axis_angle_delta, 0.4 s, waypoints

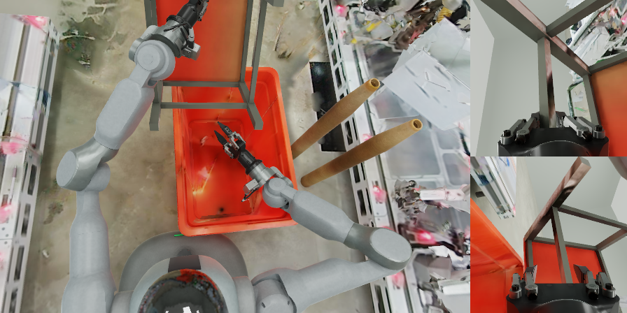R 529 -112 626, 78 63 -3, 13 -10 99, 59. L 841 -78 934, 85 -51 8, 10 0 -100, 23. Camera 153 1 1533, 29 -17 -94, -5 -98 17

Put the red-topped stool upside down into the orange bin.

right position: 6.8 5.1 1.8; rotation: -0.75 -0.61 0.27 7.2; gripper: 5.8
left position: 0.0 0.0 0.0; rotation: 0.78 0.32 0.54 0.1; gripper: 0.0
